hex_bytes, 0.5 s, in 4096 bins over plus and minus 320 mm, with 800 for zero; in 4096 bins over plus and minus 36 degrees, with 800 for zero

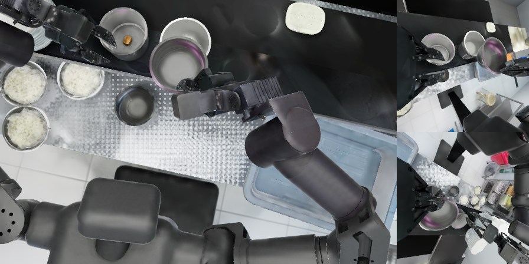R -31 900 174, -53 82 20, -12 -31 94, 7. L -224 969 287, 48 86 -15, -44 9 -89, 35. Camera 1509, 0 100 9, 100 0 0

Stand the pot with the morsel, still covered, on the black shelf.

996A4B9FA82F8087B8FFF738AA470E8038017FEA72
